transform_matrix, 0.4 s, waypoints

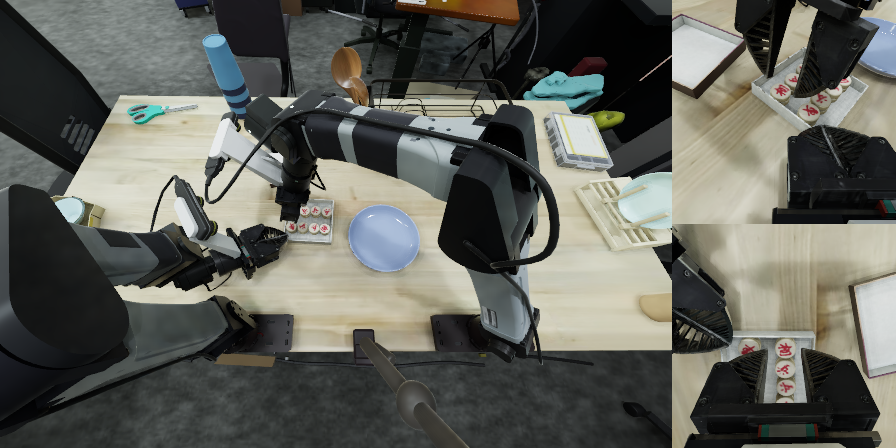R 279 170 47, 0 27 -96, 100 -2 -1, 38. L 206 183 31, 53 -77 -37, -79 -60 12, 0. Camera 21 65 525, 40 -1 -92, 0 -100 2
right matrix: 0.021 1.000 -0.001 0.279 0.962 -0.020 0.273 0.170 0.273 -0.007 -0.962 0.047; gripper: 0.038
left matrix: 0.316 -0.789 0.528 0.206 -0.226 -0.603 -0.765 0.183 0.921 0.123 -0.369 0.031; gripper: 0.000

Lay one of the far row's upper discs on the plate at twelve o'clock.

right matrix: 0.045 0.999 -0.003 0.280 0.972 -0.043 0.230 0.165 0.229 -0.014 -0.973 0.028; gripper: 0.037
left matrix: 0.335 -0.789 0.515 0.204 -0.244 -0.601 -0.761 0.182 0.910 0.129 -0.394 0.026
